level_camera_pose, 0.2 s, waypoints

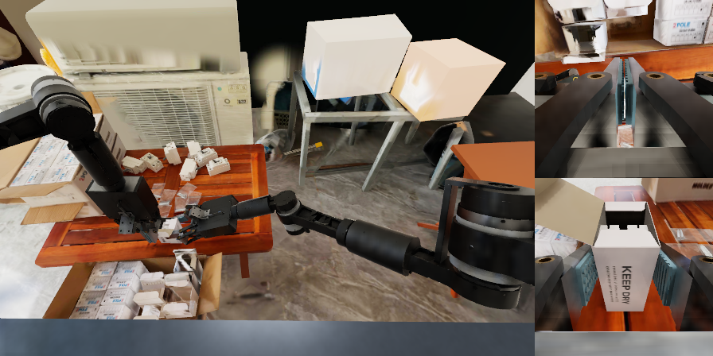R -272 645 360, -91 41 1, 1 0 100, 38. L -281 571 296, -1 100 0, -100 -1 2, 1. Base. Camera 704, 0 76 65, 100 0 0
R432661340409541501501500600038 L430643324499600500400499502001 B500500500

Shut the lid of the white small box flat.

R432661340409541501501500600034 L430645322499600500400499502002
